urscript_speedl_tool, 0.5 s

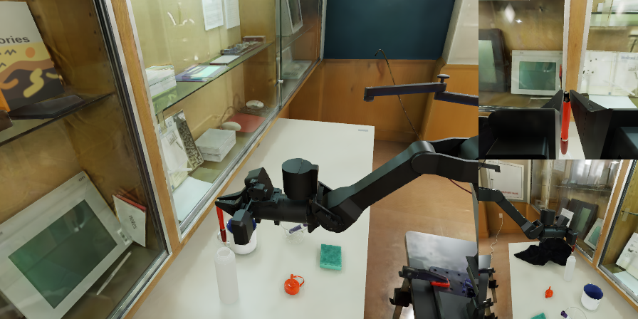R -67 415 554, -95 8 32, 31 -2 95, 7. Camera 738, -3 49 87, 100 6 0

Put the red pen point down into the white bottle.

speedl(in_tool([-0.047, 0.000, 0.006, -0.01, -0.01, 0.01]), a=5)
rq_move(251)
